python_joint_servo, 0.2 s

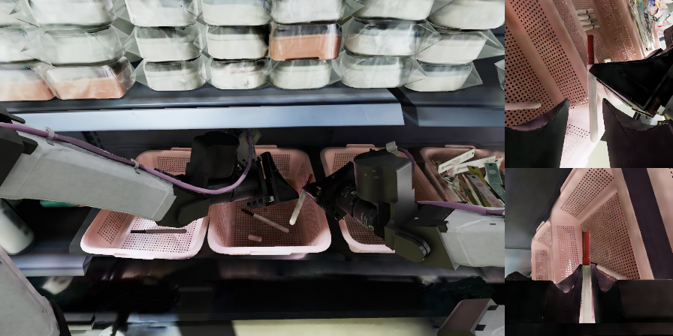R joints 35 66 22 22 18 66, 300 -125 129, 90 26 -36, -16 -59 -80, 10. L joints -47 97 46 31 11 -44, 280 -69 133, 50 -80 -33, -44 -56 71, 38. Camera -94 5 532, 76 0 -65, -1 -100 -1
right.servo_j([0.615, 1.159, 0.377, 0.391, 0.313, 1.151])
right.gripper.move(0.010)
left.servo_j([-0.813, 1.687, 0.808, 0.542, 0.193, -0.775])
left.gripper.move(0.038)

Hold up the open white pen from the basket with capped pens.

right.servo_j([0.615, 1.157, 0.377, 0.389, 0.313, 1.151])
right.gripper.move(0.000)
left.servo_j([-0.844, 1.712, 0.837, 0.530, 0.154, -0.790])
